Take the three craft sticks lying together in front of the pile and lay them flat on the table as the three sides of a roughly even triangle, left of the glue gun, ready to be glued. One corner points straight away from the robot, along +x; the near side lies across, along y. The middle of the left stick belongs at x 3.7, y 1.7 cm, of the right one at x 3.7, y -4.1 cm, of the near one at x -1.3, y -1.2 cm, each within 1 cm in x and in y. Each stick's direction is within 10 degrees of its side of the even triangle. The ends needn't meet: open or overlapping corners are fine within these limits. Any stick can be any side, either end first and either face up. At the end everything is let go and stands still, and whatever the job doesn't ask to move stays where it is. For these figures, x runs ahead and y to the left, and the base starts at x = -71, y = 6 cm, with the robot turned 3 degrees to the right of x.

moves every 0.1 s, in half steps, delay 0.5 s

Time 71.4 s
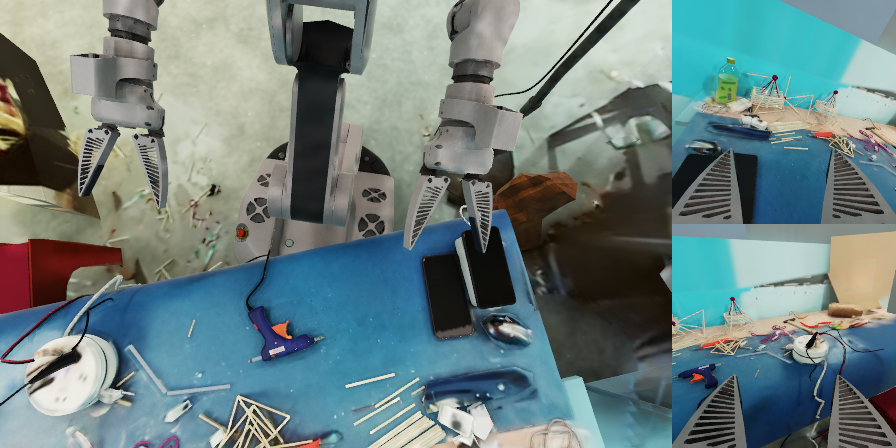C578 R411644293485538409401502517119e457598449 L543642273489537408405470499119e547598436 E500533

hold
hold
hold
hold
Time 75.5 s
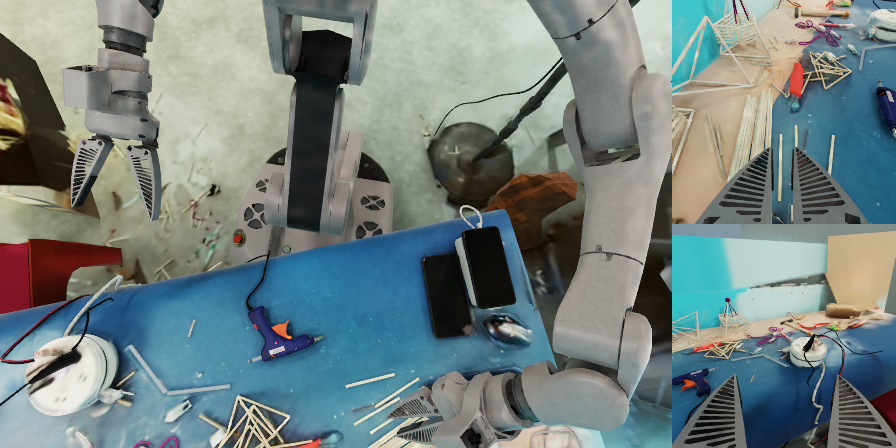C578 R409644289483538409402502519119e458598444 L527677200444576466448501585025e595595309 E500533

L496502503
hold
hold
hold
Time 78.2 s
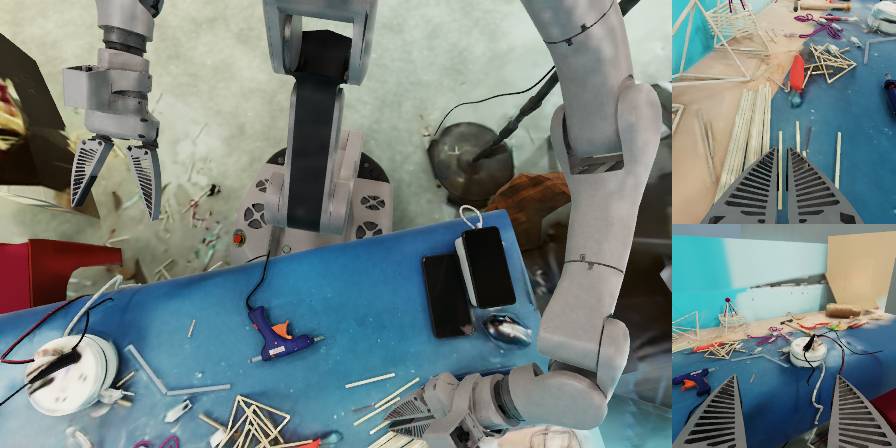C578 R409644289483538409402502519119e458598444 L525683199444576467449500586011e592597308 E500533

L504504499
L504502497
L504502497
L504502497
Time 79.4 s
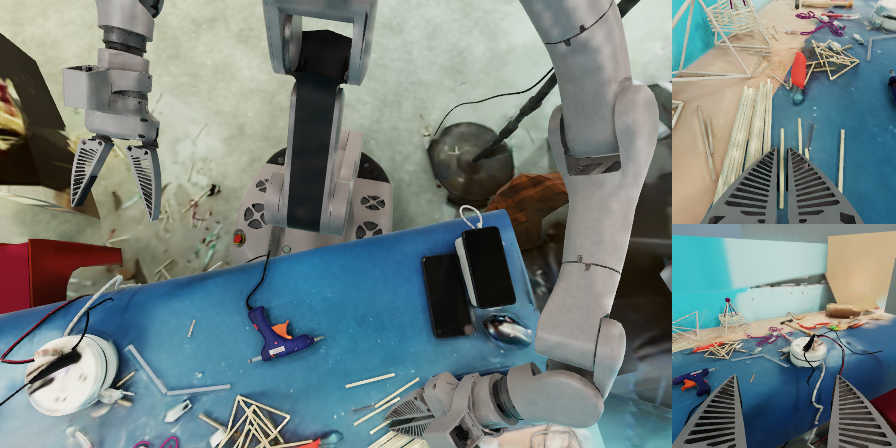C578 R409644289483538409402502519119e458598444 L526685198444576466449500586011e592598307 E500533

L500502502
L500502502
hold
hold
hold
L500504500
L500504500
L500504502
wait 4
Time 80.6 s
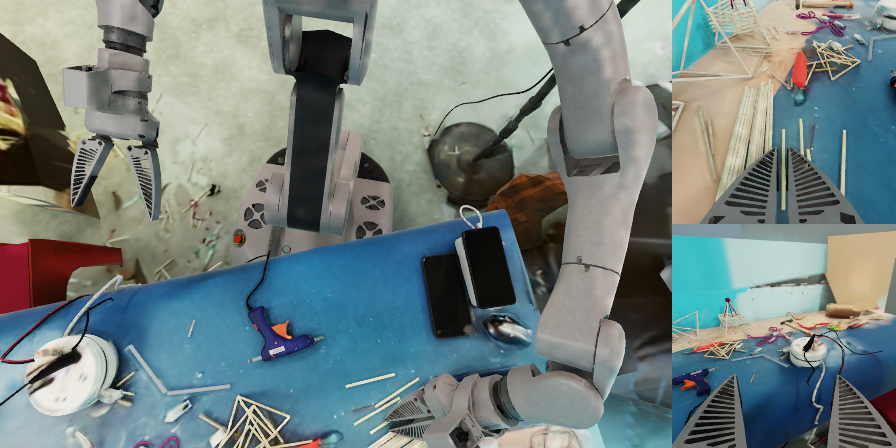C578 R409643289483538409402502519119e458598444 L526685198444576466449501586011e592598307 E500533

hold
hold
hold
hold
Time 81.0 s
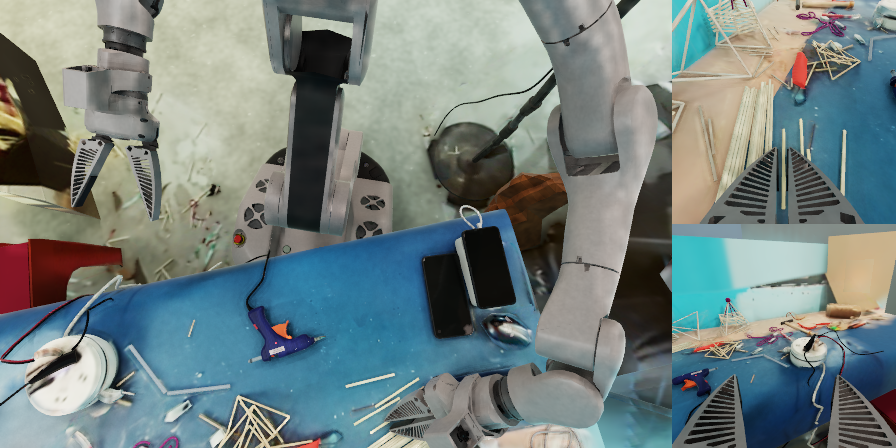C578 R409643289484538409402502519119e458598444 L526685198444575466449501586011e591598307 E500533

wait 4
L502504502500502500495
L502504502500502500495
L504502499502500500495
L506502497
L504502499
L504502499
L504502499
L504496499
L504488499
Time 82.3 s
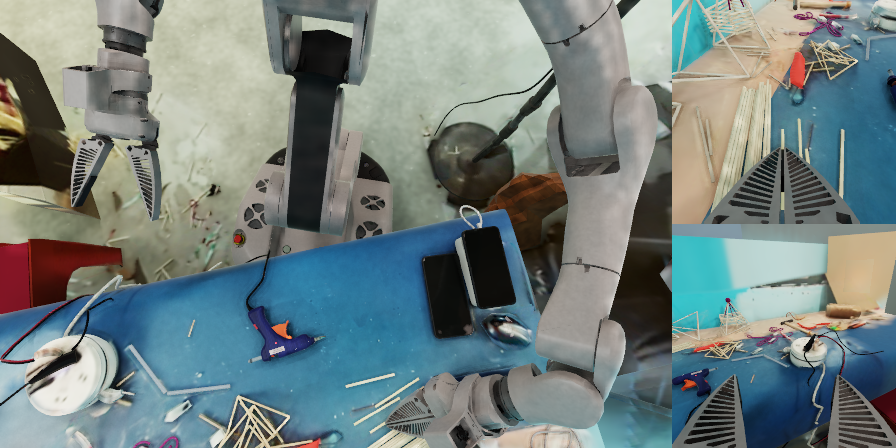C578 R409643289483538409402502519119e458598444 L525686198443575467450500586000e591598307 E500533

L504476499
L500464498
L497472496
L496484499
L496490499
L496490499
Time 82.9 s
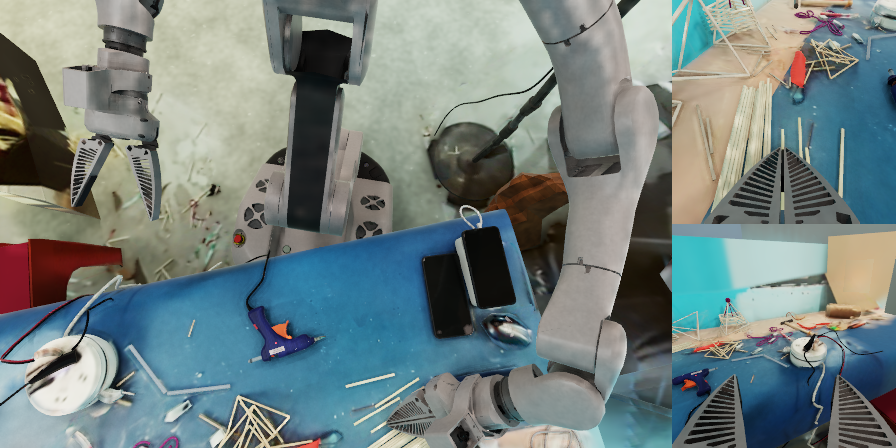C578 R409643289483538409402502519119e458598444 L526685199444576467449500586000e592597307 E500533

L496490499
L496492499
L496494499
L498496500
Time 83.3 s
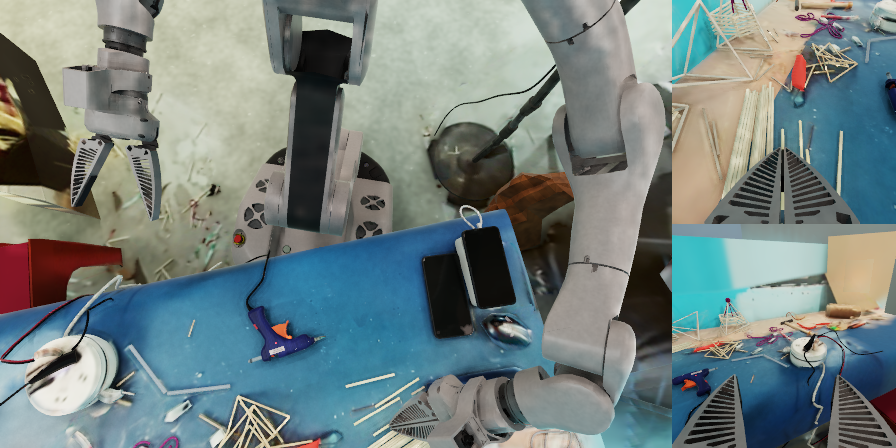C578 R409643289483538409402502519119e458598444 L526682198445576467449501586000e592596307 E500533

hold
hold
hold
L497494517500490500500
L495488533500478500500
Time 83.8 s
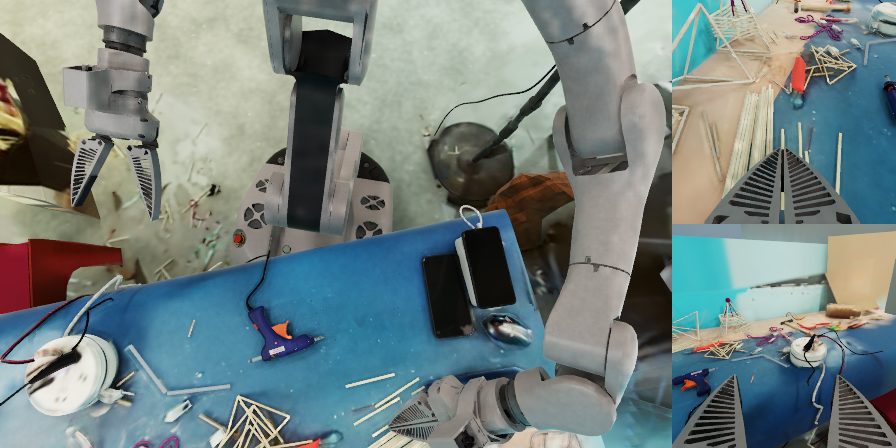C578 R409643289483538409402502519119e458598444 L526681198444576467449500586000e593596307 E500533

L494500564502474498500
L493506582504474497500
L493512578506480497500
L489514579506480499500
L489504577502476500500
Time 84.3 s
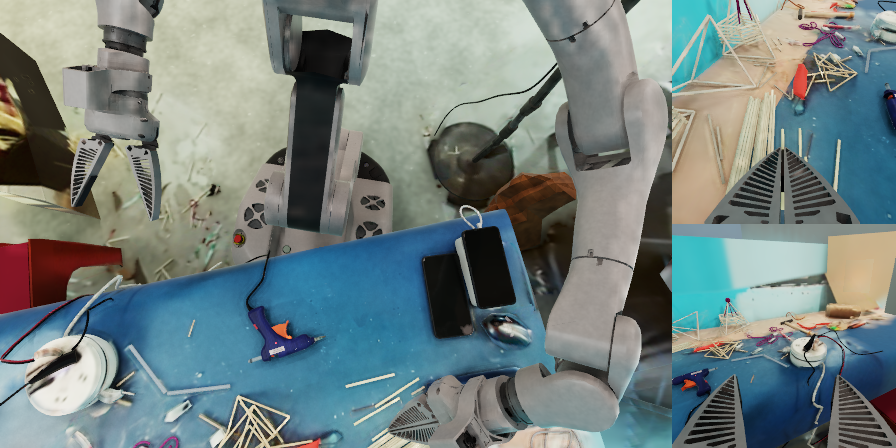C578 R409643289483538409402502519119e458598444 L525678199445575463445501583000e594597310 E500533

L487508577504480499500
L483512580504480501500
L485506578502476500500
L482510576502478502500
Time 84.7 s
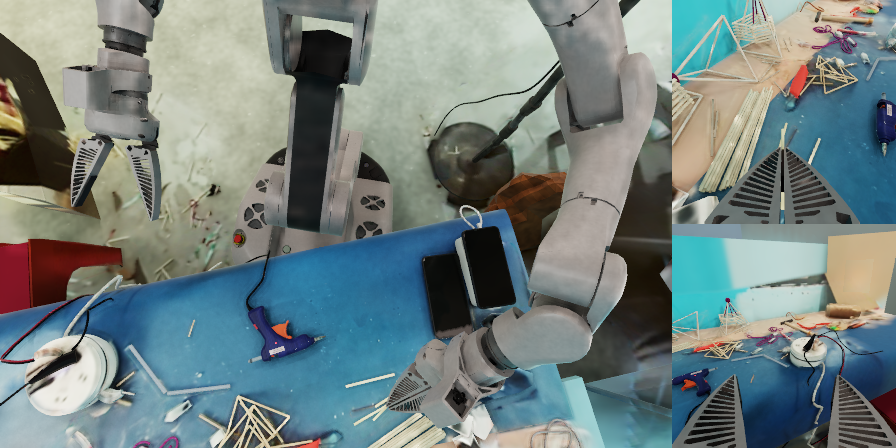C578 R409643289483538409402502519119e458598444 L525674210453575453431501572000e599605324 E500533

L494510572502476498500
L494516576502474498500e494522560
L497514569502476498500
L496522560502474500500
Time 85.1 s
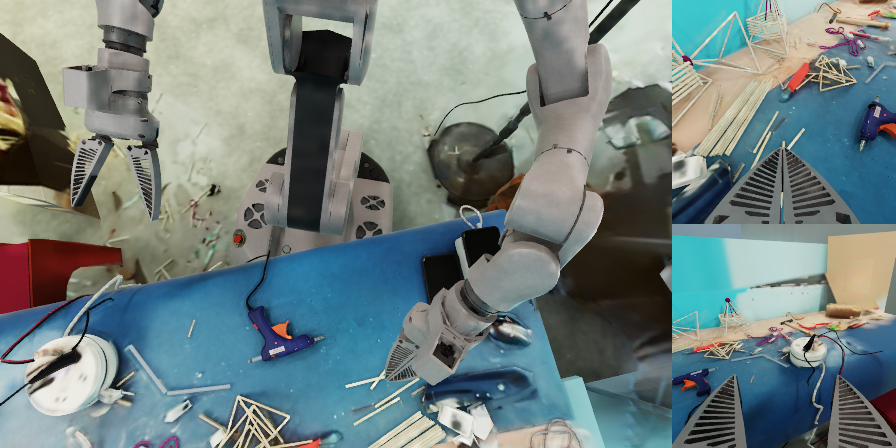C578 R409643289483538409402502519119e458598444 L523673223461575447420501560000e596616336 E500533

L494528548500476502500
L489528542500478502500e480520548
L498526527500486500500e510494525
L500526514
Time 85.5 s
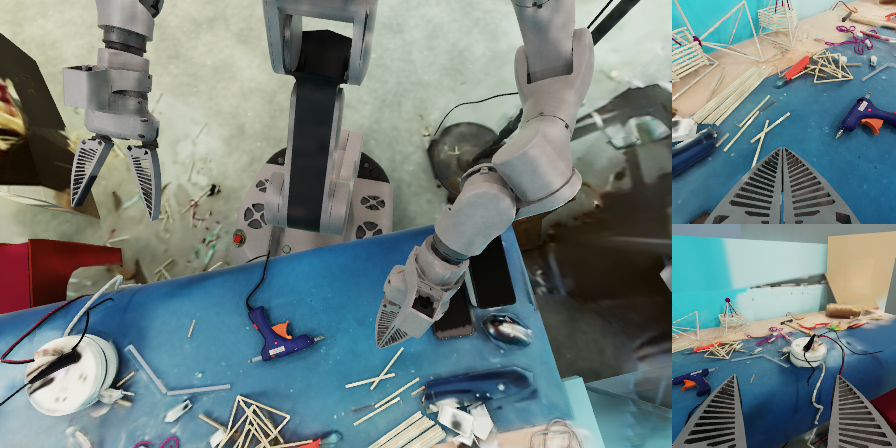C578 R409643289483538409402502519119e458598444 L520674238472575441410501544000e593622348 E500533

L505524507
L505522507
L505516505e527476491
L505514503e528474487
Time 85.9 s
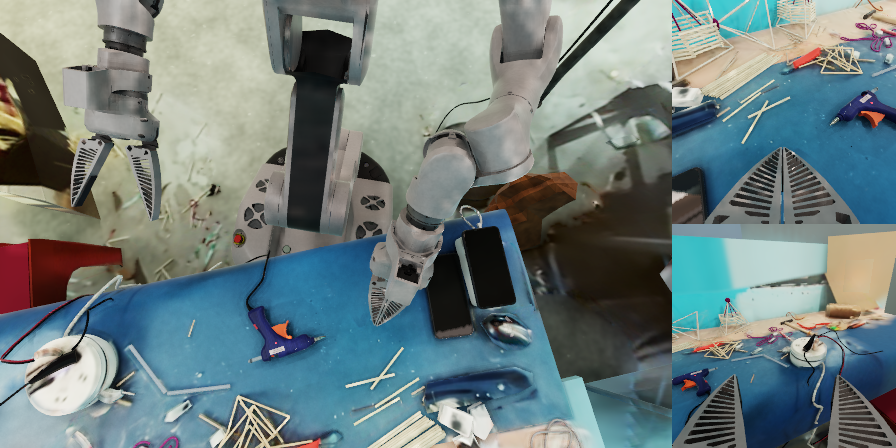C578 R409643289483538409402502519119e458598444 L519679245480575437405501532000e589627356 E500533

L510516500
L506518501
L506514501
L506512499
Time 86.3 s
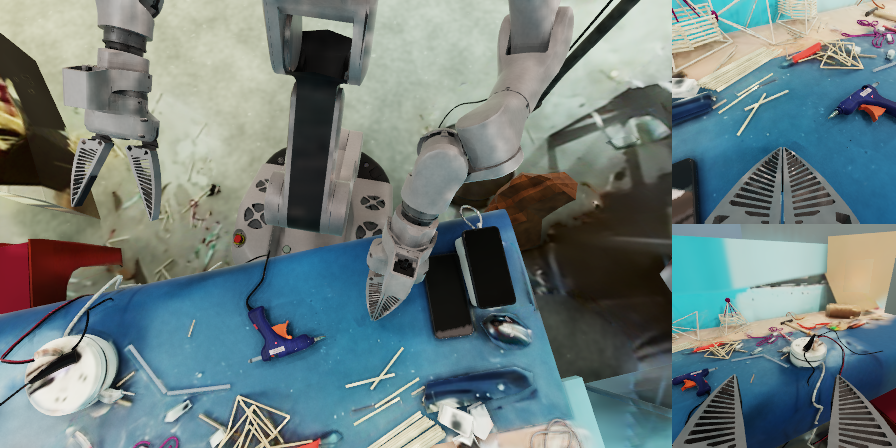C578 R409643289483538409402502519119e458598444 L518682247479575437405500531000e592625358 E500533

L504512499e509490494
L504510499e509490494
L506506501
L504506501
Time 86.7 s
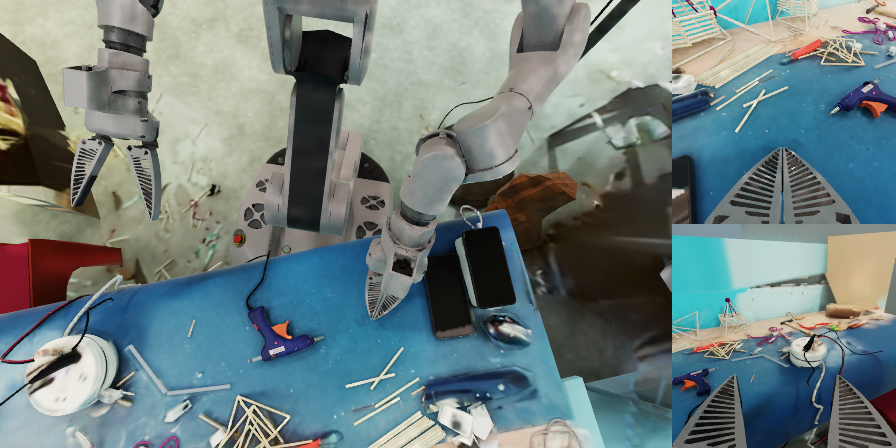C578 R409643289483538409402502519119e458598444 L519684247480575437405500531000e595621356 E500533

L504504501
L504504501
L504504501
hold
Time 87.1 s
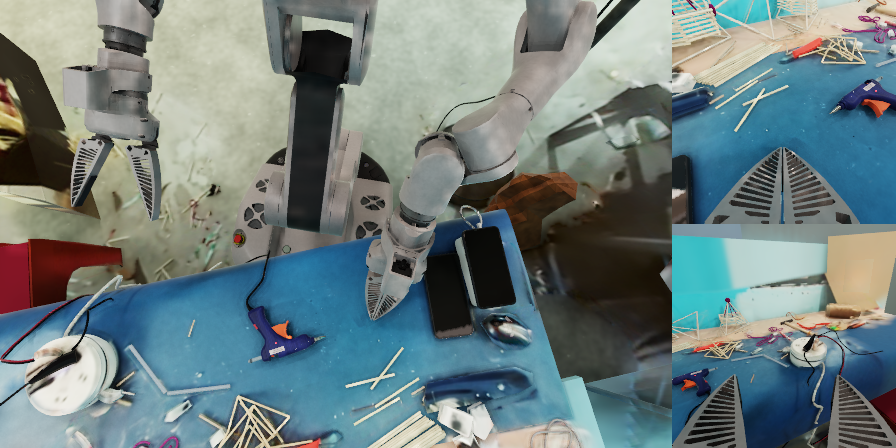C578 R409643289483538409402502519119e458598444 L519685247480575437405501531000e596620356 E500533

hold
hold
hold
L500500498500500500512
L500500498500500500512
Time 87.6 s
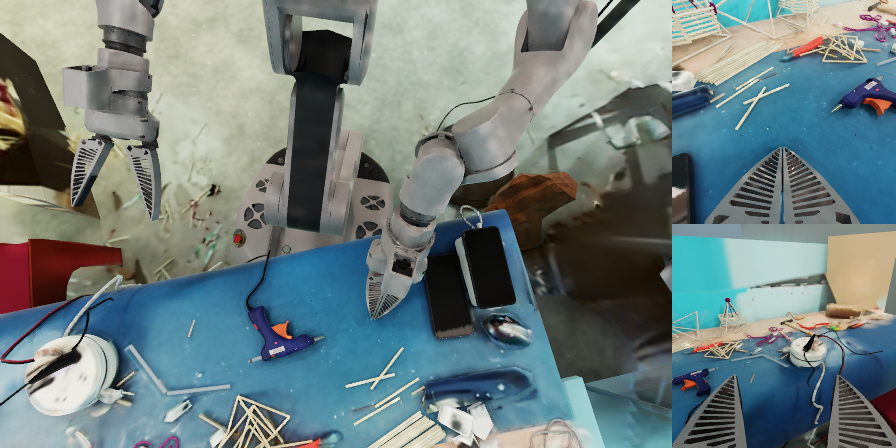C578 R409643289483538409402502519119e458598444 L519685247480575437405501531000e596620356 E500533

L500500500500500500509
L500500500 B500500500
hold
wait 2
L498494498
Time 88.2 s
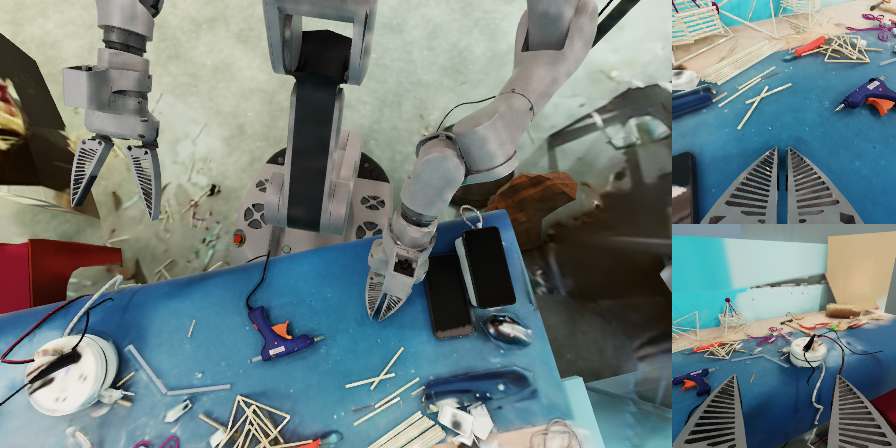C578 R409643289483538409402502519119e458598444 L520685247481575437405501530011e597620356 E500533

L498486498
L500476490500508500500
L501468480498514500500
L504468465500520498500
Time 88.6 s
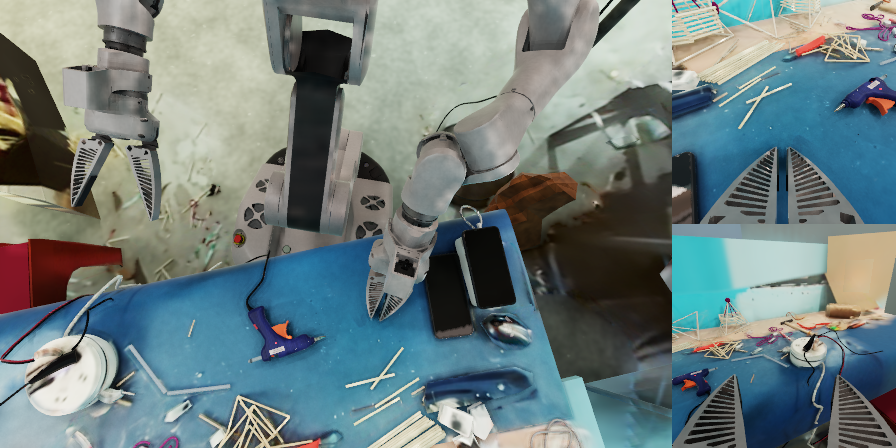C578 R409643289483538409402502519119e458598444 L520685247481575437405501530011e597620356 E500533

L507474456500522498500e544432438
L513478435498522498500e543420430
L519486430498520498500
L519490444498512498500
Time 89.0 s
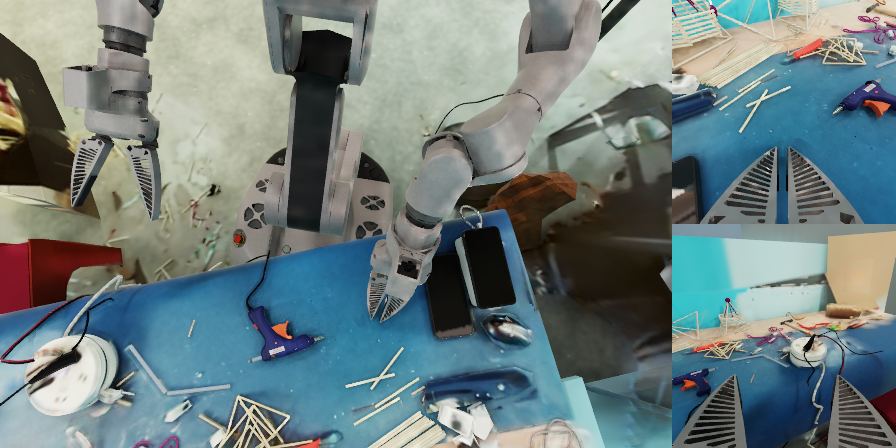C578 R409643289483538409402502519119e458598444 L520683246478575438406500533011e598618354 E500533

L513494455498512498500
L509500458500514498500
L513500455498514498500
L509494468498508498500
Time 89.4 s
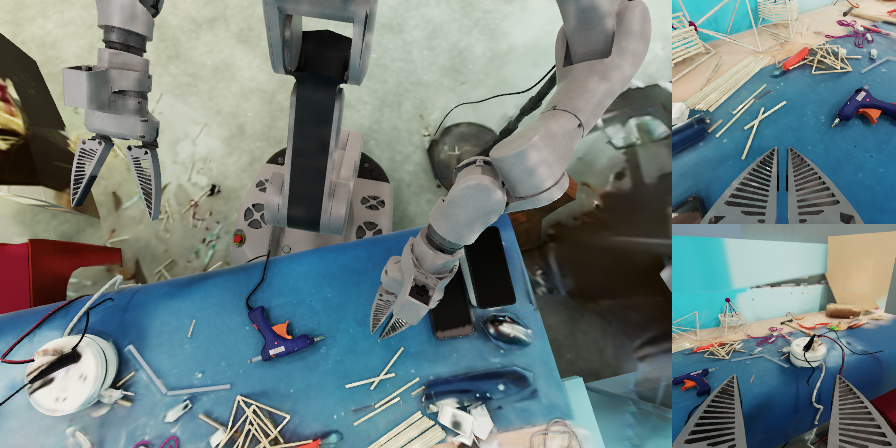C578 R409643289483538409402502519119e458598444 L521679238468576443412499548011e605607344 E500533

L507498479498506498500
L503504481500508500500
L507506479498508500500
L507500479498506498500
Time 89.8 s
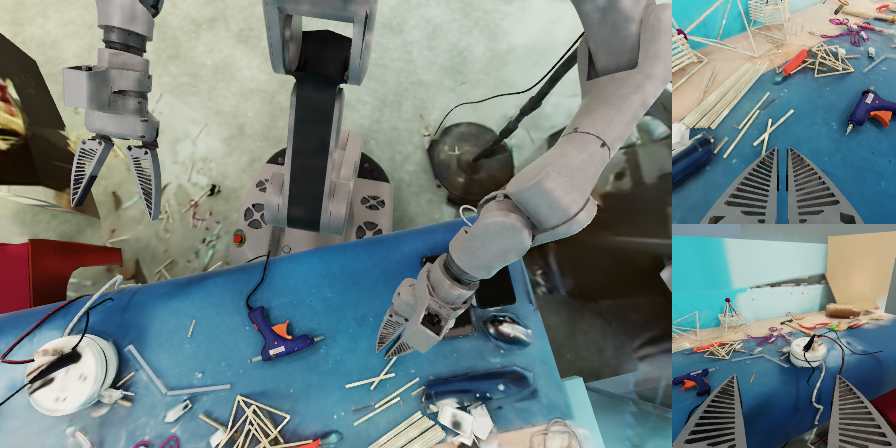C578 R409643289483538409402502519119e458598444 L523679229462576447418499557011e607599337 E500533

L503502483500506498500
L504498485
L504500485
L502506488
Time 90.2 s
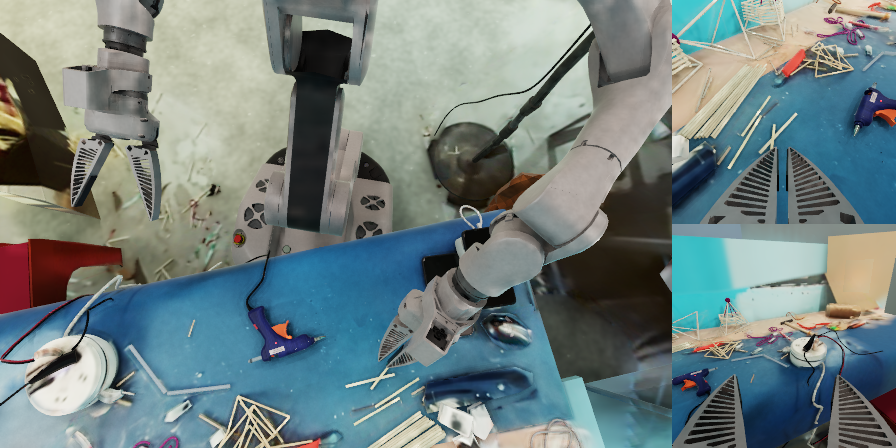C578 R409643289483538409402502519119e458598444 L524680226460576449421500561011e607595333 E500533

L500506490
L501500492
L499498494
L499498496
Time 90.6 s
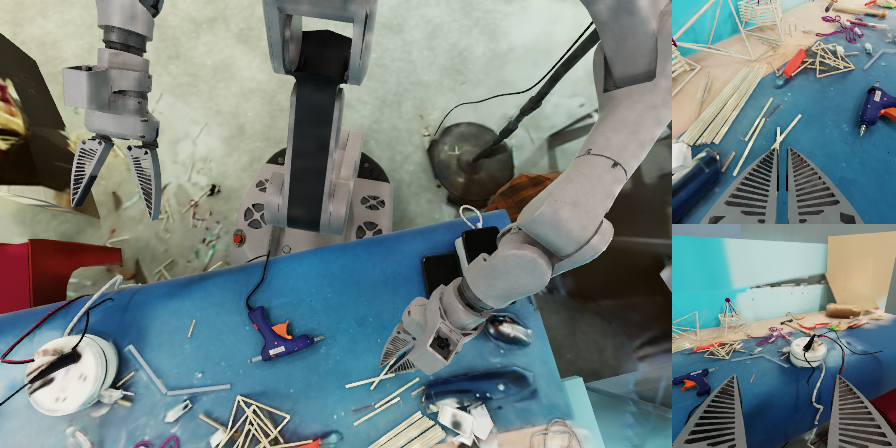C578 R409643289483538409402502519119e458598444 L524681224459576450423500563011e607594331 E500533

hold
hold
L499506496
L499512496
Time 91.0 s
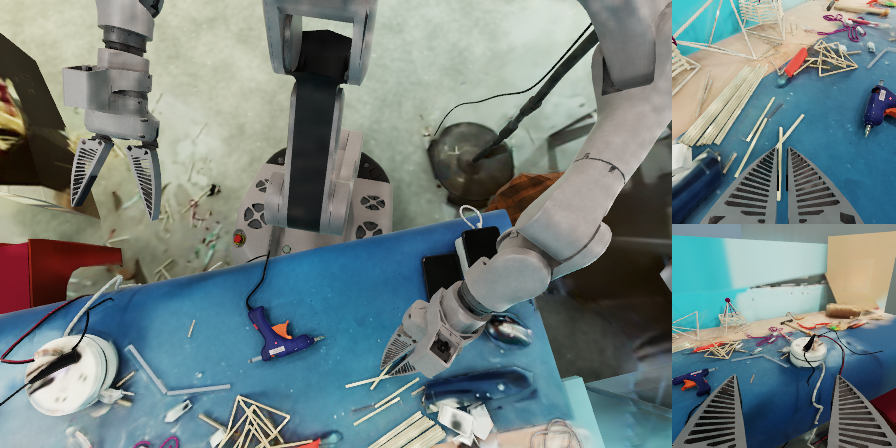C578 R409643289483538409402502519119e458598444 L524682223459576450423500563011e607594330 E500533

L501508496
L502508498498502500500
L500510498
L502512502
L502510502
L500510502
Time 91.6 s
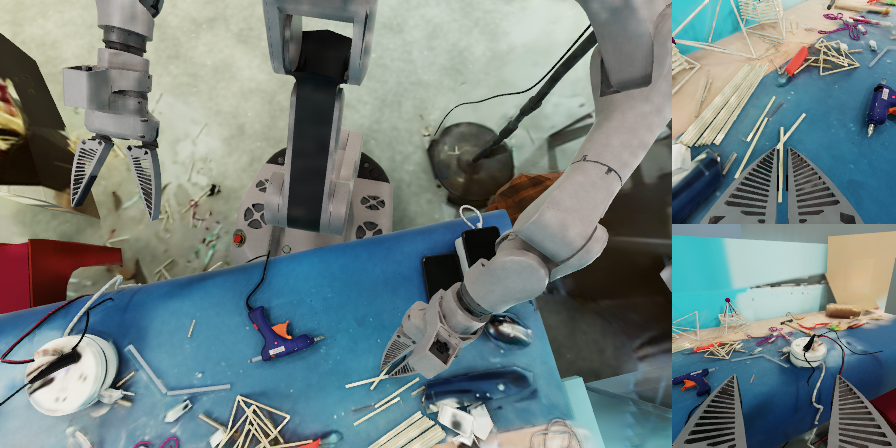C578 R409643289483538409402502519119e458598444 L524683222459576450423500563011e607595330 E500533

L500508502
L500506502
L502506502
L500504502
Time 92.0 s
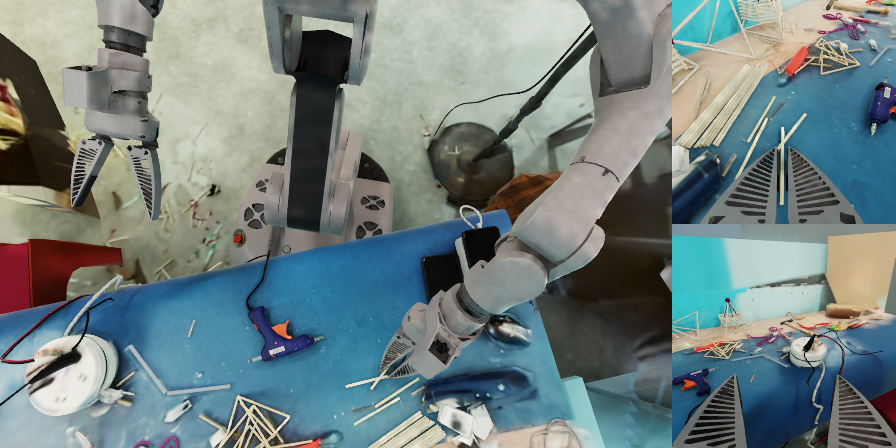C578 R409643289483538409402502519119e458598444 L524684221458575449423501564011e606595330 E500533

L500504502
L500504502
L502504502
L502504502
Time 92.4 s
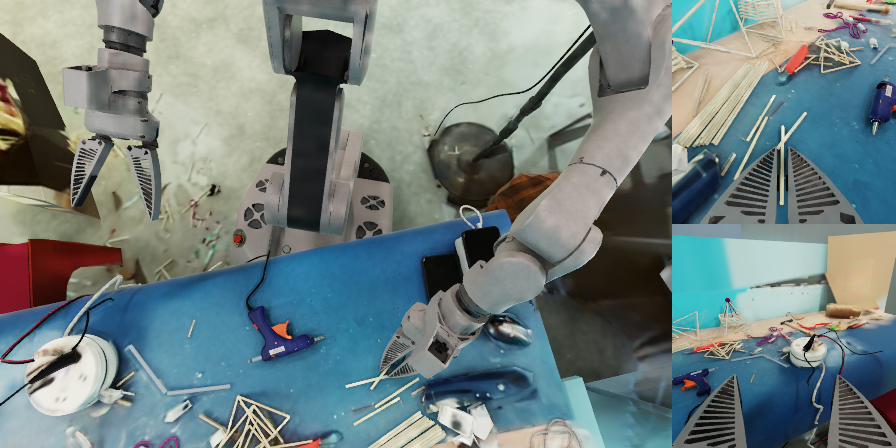C578 R409643289483538409402502519119e458598444 L524685222458575449423501564011e606595330 E500533

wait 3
L502504500
L502504500502502500495
L502504502502502500495
L504504499500500500495
L502504500
L502504502
L502504502
L502496502500500500508
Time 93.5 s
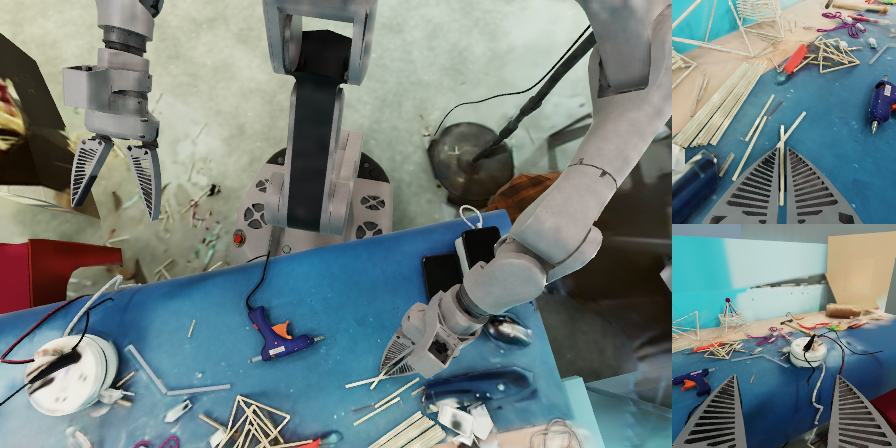C578 R409643289483538409402502519119e458598444 L524686222458575450424500565003e606595330 E500533

L502490502
L500478502
L498468500
L498480500
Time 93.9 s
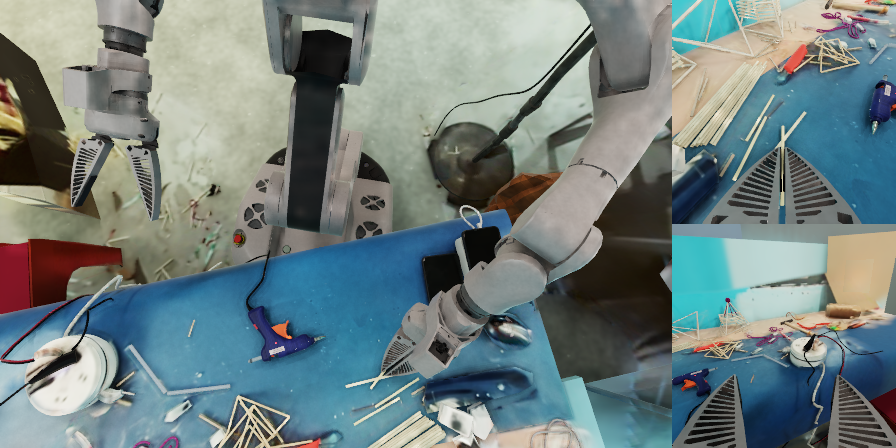C578 R409643289483538409402502519119e458598444 L524686222457575450424500565003e606595330 E500533

L498492500
L496494501
L496494501
L496496501
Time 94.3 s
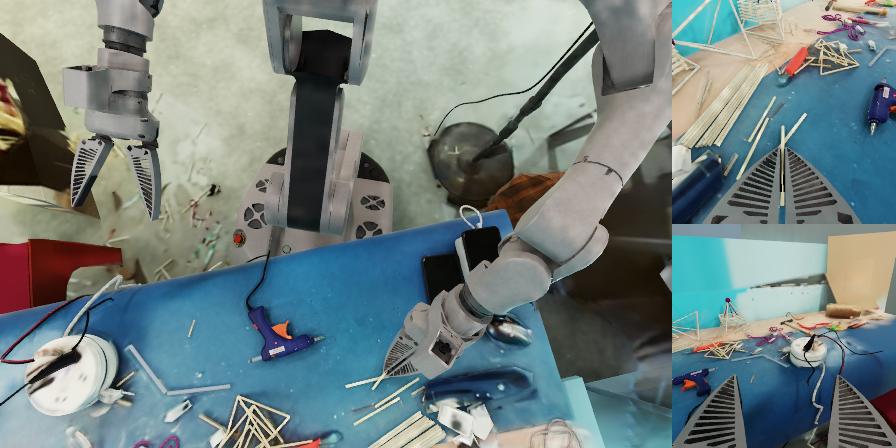C578 R409643289483538409402502519119e458598444 L525683222458575450424500565003e607594330 E500533

L498498500
hold
hold
hold
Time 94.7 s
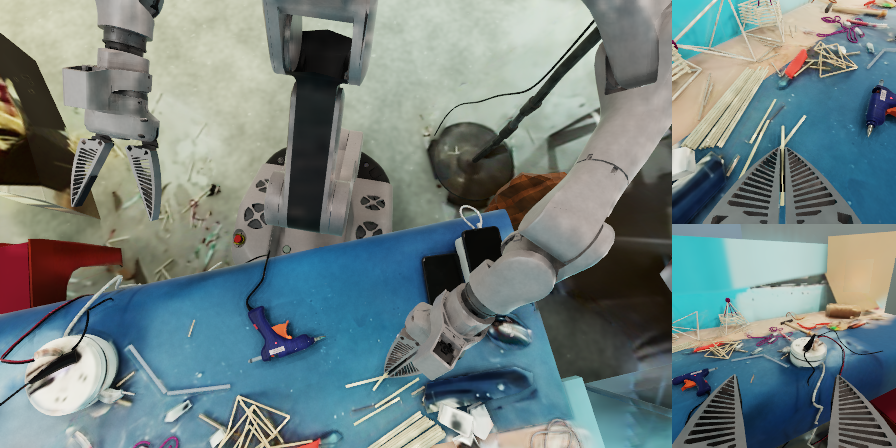C578 R409643289483538409402502519119e458598444 L525682222458575450424501565003e607594331 E500533

L496490513500490500500
L492482528500482500500
L486488559504480499500
L484490574504478499500
L482496564502484500500
L481504566502484502500
L484502572502480502500e491536544
L483504566502484502500e496522535
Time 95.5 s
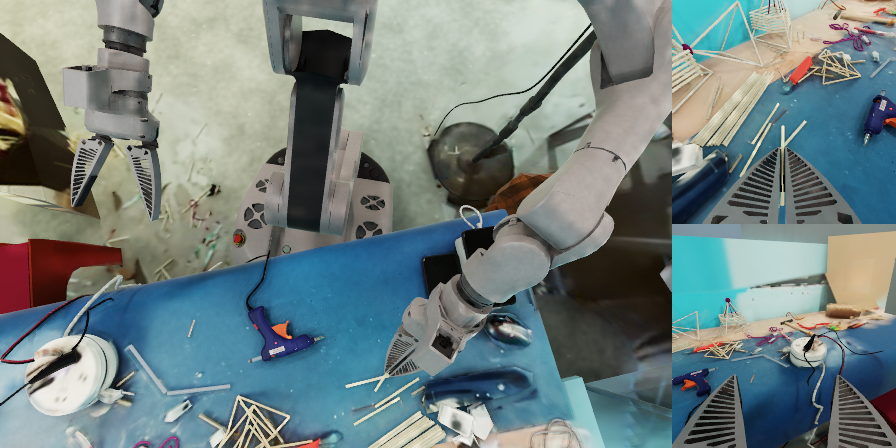C578 R409643289483538409402502519119e458598444 L525677224463575445418501557003e607596334 E500533

L488514549502482502500
L491524542502478502500
L488522535502482502500
L489524522500492502500
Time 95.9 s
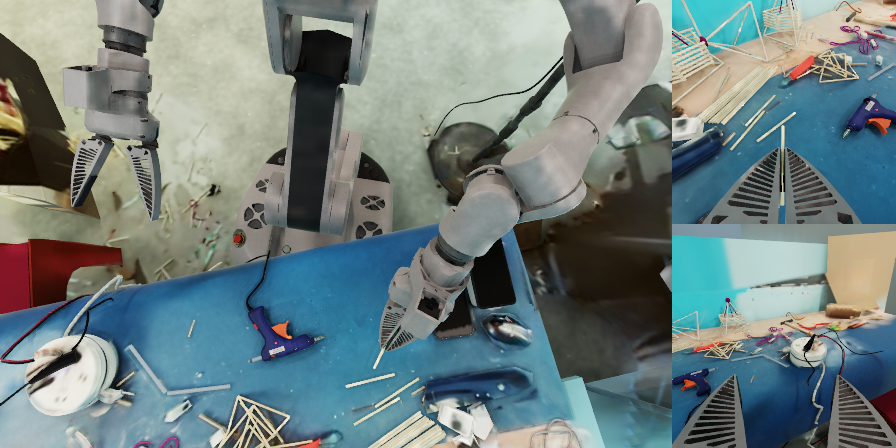C578 R409643289483538409402502519119e458598444 L522675236471575441411501545003e605606343 E500533

L494524511
L497524509
L499520506
L501516504e490514512
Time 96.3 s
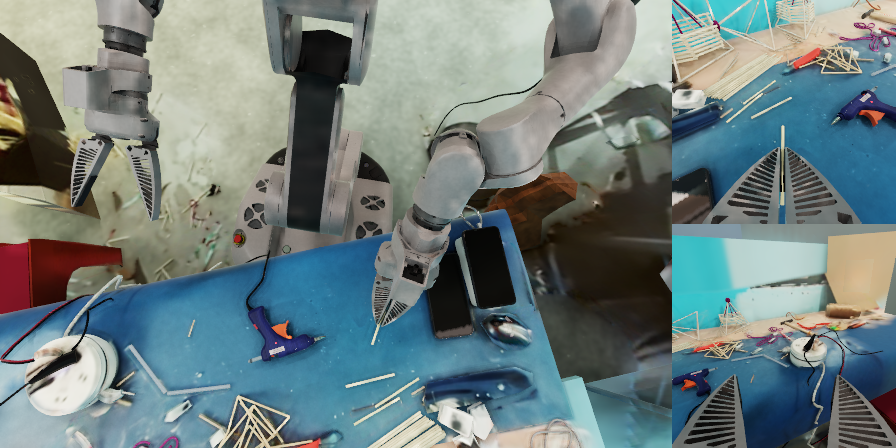C578 R409643289483538409402502519119e458598444 L521678247480576438405501532003e603612350 E500533

L502514502e488518514
L502516502
L502518502
L502516502
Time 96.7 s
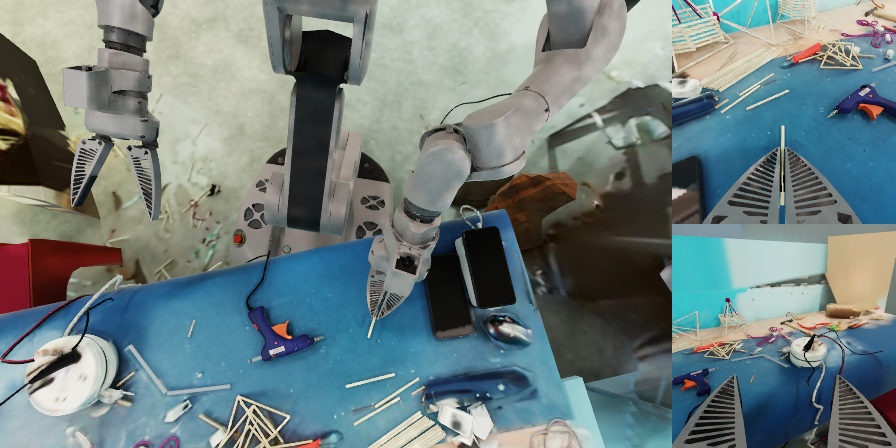C578 R409643289483538409402502519119e458598444 L519681248480575437405501531003e601614352 E500533

L502512502
L502512500e491512508
L502510500e491512508
L500508502
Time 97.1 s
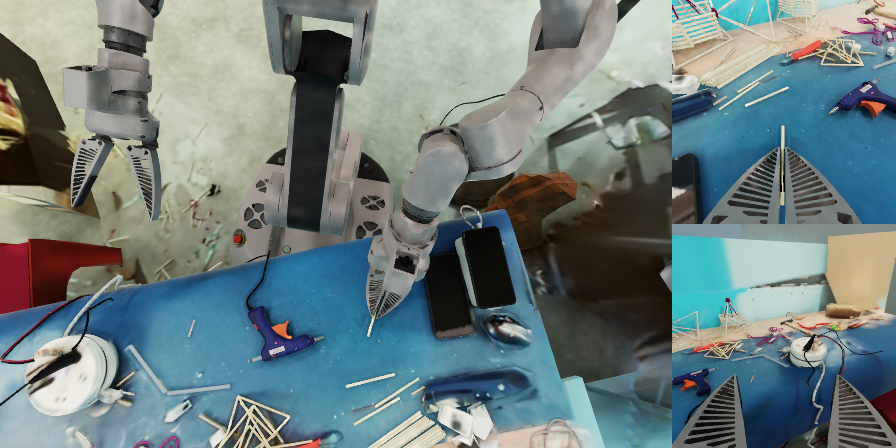C578 R409643289483538409402502519119e458598444 L519683248480575437405501531003e600616354 E500533

L504506499
L504506499
L504506499
L504504501
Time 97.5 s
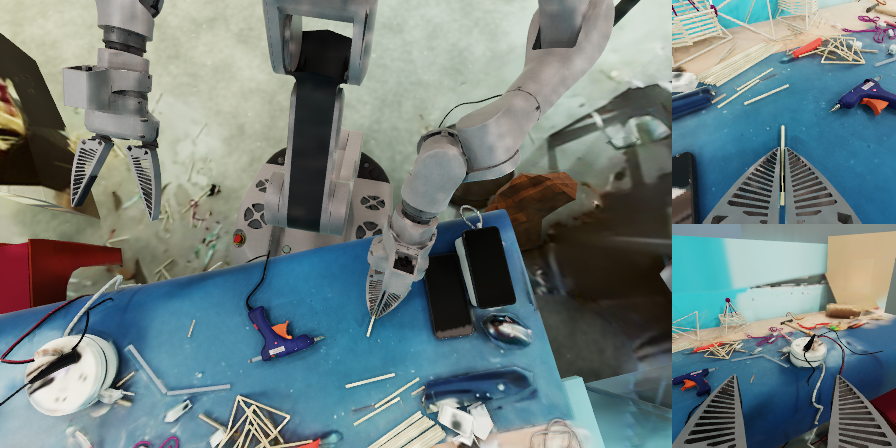C578 R409643289483538409402502519119e458598444 L519684249480575437405500531003e599617355 E500533

L502504502
hold
hold
hold
L500500500500500500514
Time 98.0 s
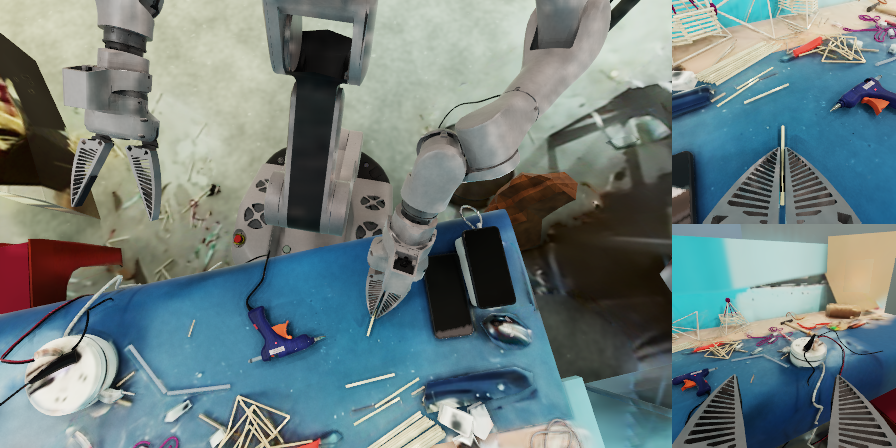C578 R409643289483538409402502519119e458598444 L519685248480575437405500531003e599617355 E500533

L500500500500500500509
hold
hold
hold
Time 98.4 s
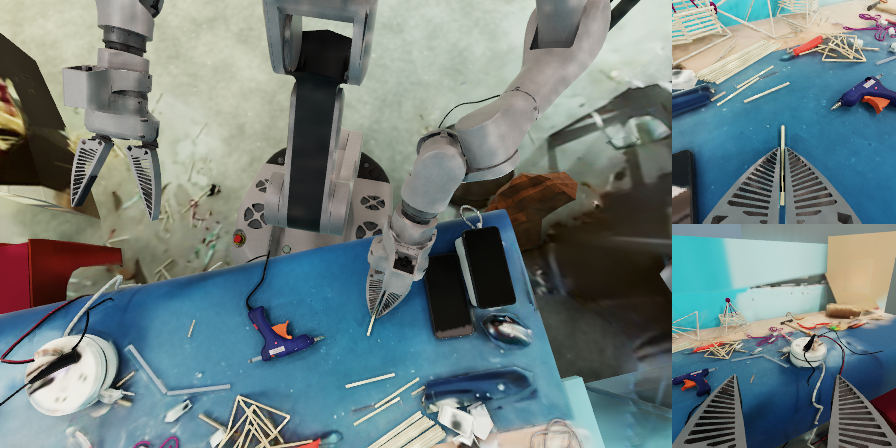C578 R409643289483538409402502519119e458598444 L519685249480576438405500531003e599617355 E500533

hold
L500492498
L501484496
L502474486500510500500
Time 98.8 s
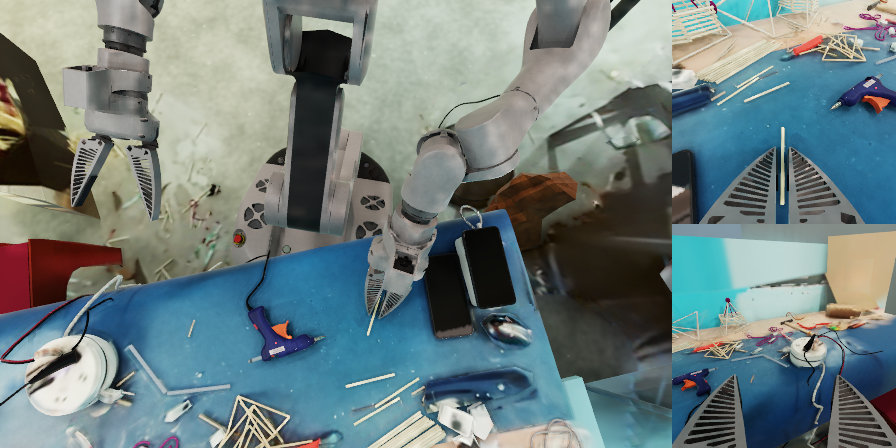C578 R409643289483538409402502519119e458598444 L520685249480576438405500531013e599617355 E500533

L502468473500522500500
L509472458500532500500
L515476447500534500500
L525480433499532496500
L526480425497530496500e527408429
L522484438498522498500e515430447
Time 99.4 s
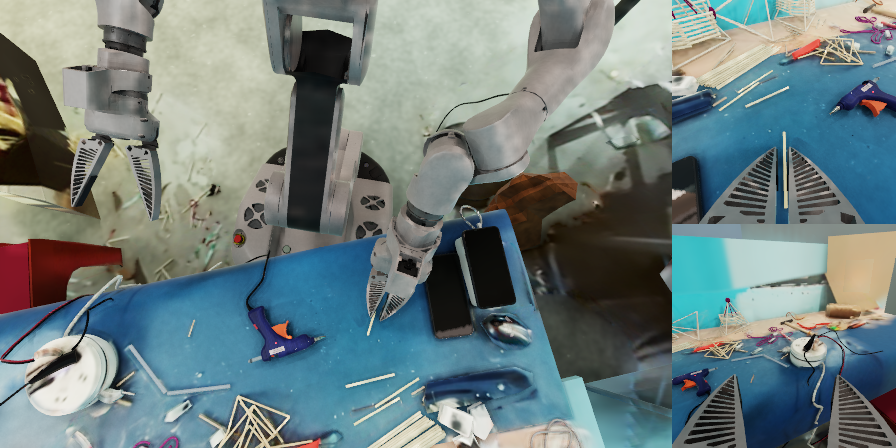C578 R409643289483538409402502519119e458598444 L520681246475576439407500538012e602613352 E500533

L525488433496520499500
L520494428498524498500
L524486425496520499500
L522480425494520499500
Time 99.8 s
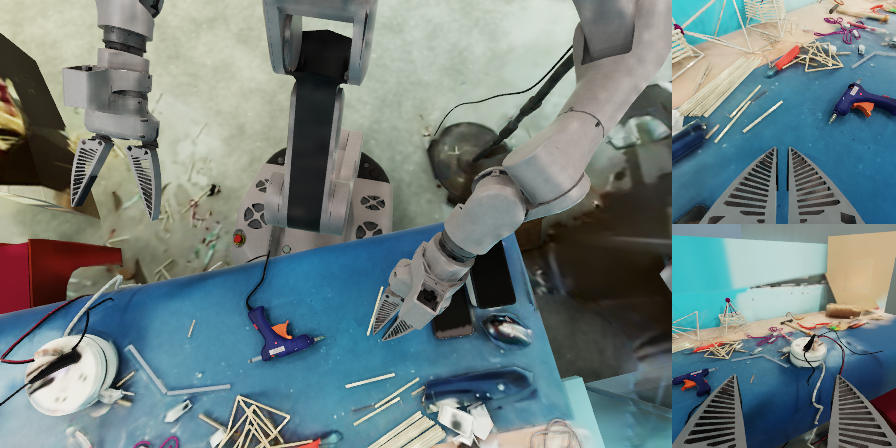C578 R409643289483538409402502519119e458598444 L522678236461576448419499559012e608599341 E500533

L514490441496522501500
L513486443496518501500
L507484456496512501500
L503488467496510503500e489510482
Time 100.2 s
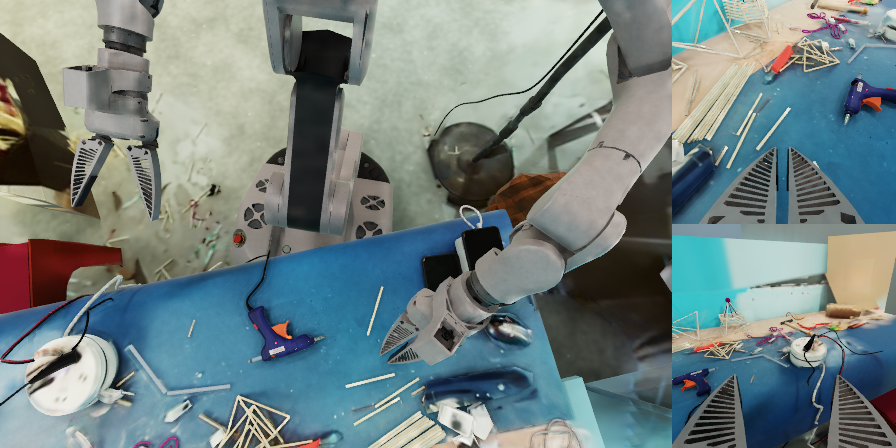C578 R409643289483538409402502519119e458598444 L525680227454577455429499570012e609590332 E500533

L502496473496512503500e489512482
L501502480498510502500
L501498480498508500500
L501496480498508500500
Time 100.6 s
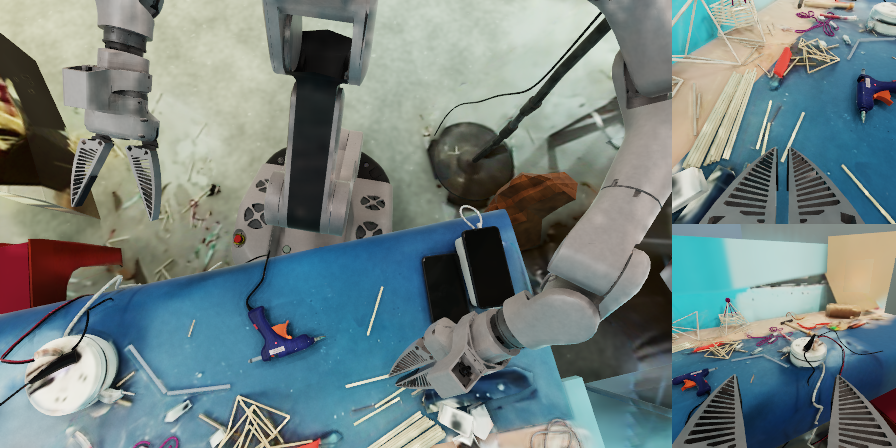C578 R409643289483538409402502519119e458598444 L528680218449577461439500579012e607587323 E500533

L498496486
L498496486
L498504488
L500506488
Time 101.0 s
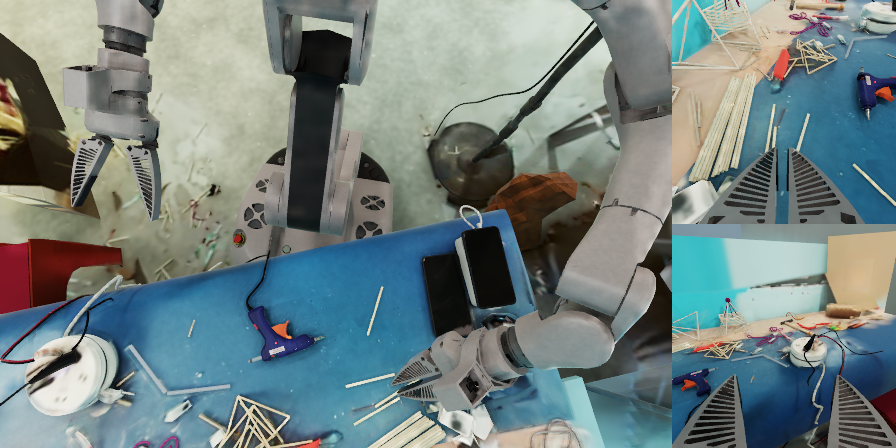C578 R409643289483538409402502519119e458598444 L529681214445576465446500584012e604588320 E500533

L499500492
L499496496
L498496498
L497498496
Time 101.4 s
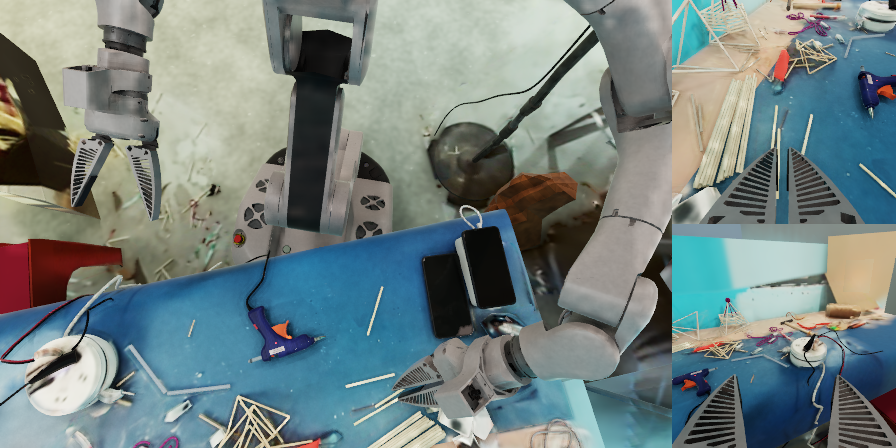C578 R409643289483538409402502519119e458598444 L529682212445576466448500585012e603589318 E500533

L497498496
L498496498
L500498498
hold
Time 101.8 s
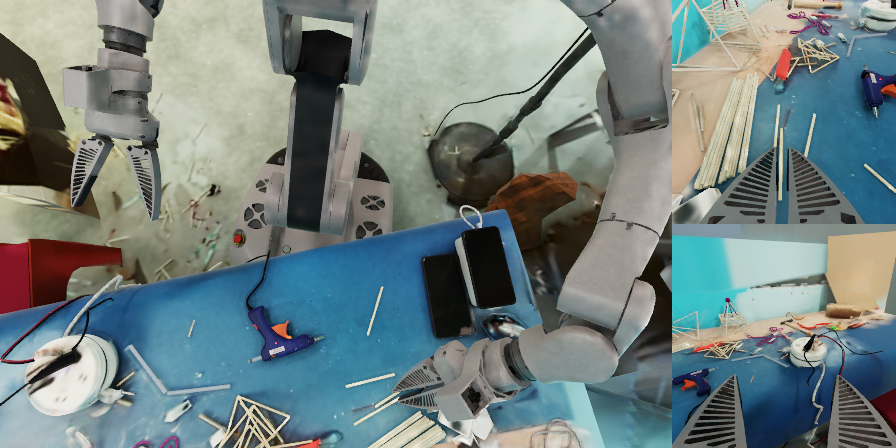C578 R409643289483538409402502519119e458598444 L529682211444576466448500585012e603589317 E500533

L500506500
L502512500
L504512499
L502514502
L502514502
L502512502
L502512502
L502512502
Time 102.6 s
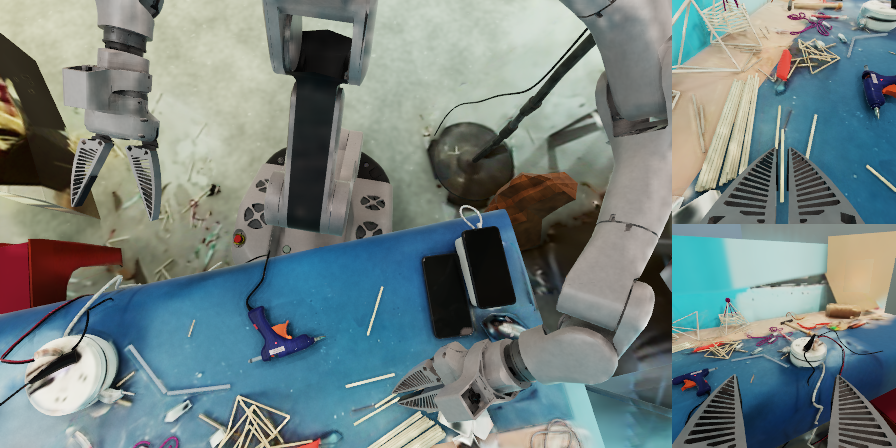C578 R409643289483538409402502519119e458598444 L529683211444575466448501585012e602589317 E500533

L502510502500502500500
L502510502
L500506502
L500504500
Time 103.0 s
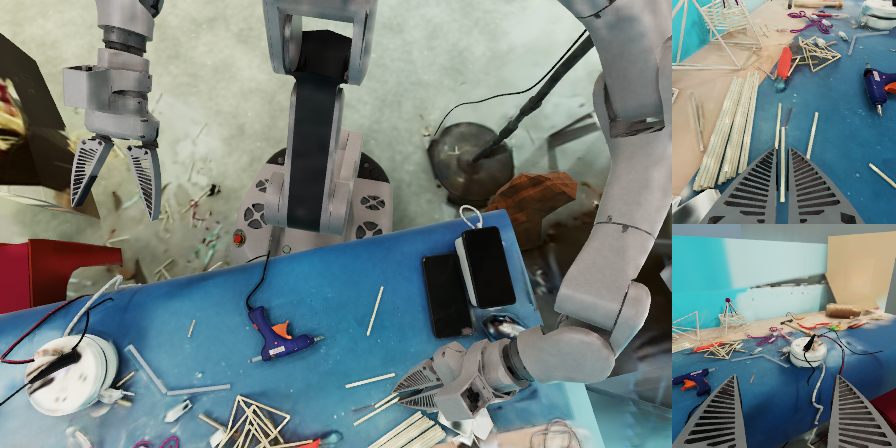C578 R409643289483538409402502519119e458598444 L529684211444575466448501585012e602590317 E500533

hold
hold
hold
hold
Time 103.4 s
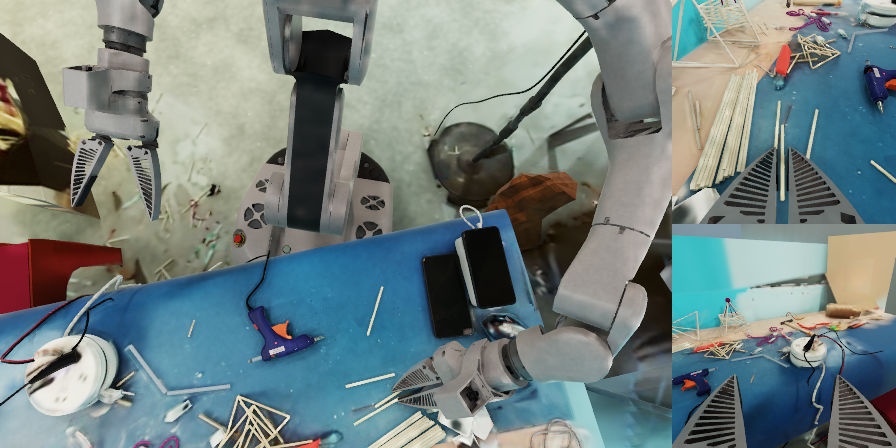C578 R409643289483538409402502519119e458598444 L530685211444575466449501586012e602591316 E500533

L502504500
L502504500
L502504500502500500495
L502504500502500500495
L502504500500500498495
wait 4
